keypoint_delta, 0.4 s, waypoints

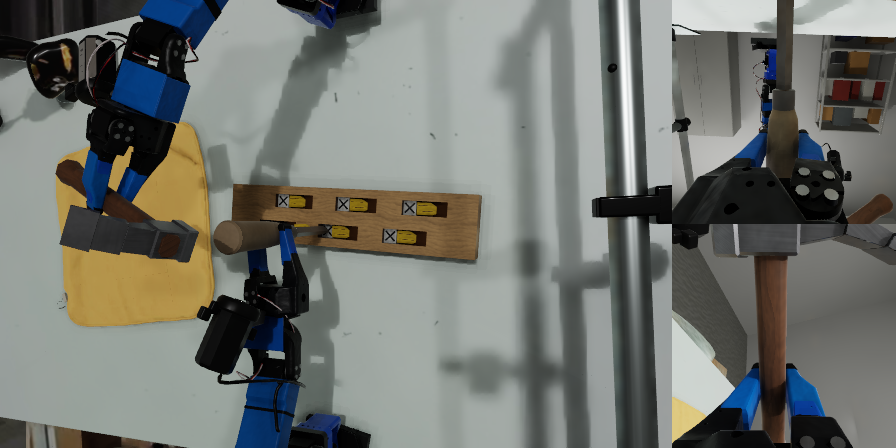R -385 359 19, -38 0 -92, -24 -97 10, 16. L -298 525 -22, -2 4 100, -100 4 -2, 29. Camera 699, -38 93 -1, 93 38 0

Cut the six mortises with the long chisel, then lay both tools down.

R499486500496483501502515499 L499500500531499501473501500
